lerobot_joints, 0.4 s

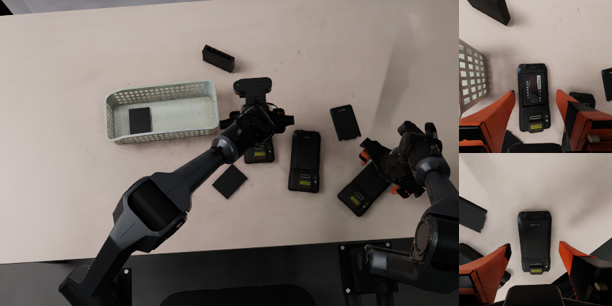R joints -16 88 -34 0 43 33, 200 -356 57, -1 1 -100, -79 -62 0, 85. L joints -54 130 -103 13 50 -54, 357 -86 64, 35 -12 -93, -7 -99 10, 71. Camera 2 17 1105, 26 -3 -96, -10 -99 0
{"right_j1.pos": -16.4, "right_j2.pos": 87.6, "right_j3.pos": -34.3, "right_j4.pos": 0.4, "right_j5.pos": 42.6, "right_j6.pos": 33.0, "right_grip.pos": 85, "left_j1.pos": -53.7, "left_j2.pos": 130.4, "left_j3.pos": -102.7, "left_j4.pos": 12.7, "left_j5.pos": 49.7, "left_j6.pos": -54.2, "left_grip.pos": 71}

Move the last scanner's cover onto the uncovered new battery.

{"right_j1.pos": -2.1, "right_j2.pos": 93.6, "right_j3.pos": -42.6, "right_j4.pos": 0.7, "right_j5.pos": 44.8, "right_j6.pos": 31.3, "right_grip.pos": 80, "left_j1.pos": -49.5, "left_j2.pos": 122.5, "left_j3.pos": -100.0, "left_j4.pos": 11.6, "left_j5.pos": 54.0, "left_j6.pos": -49.3, "left_grip.pos": 72}
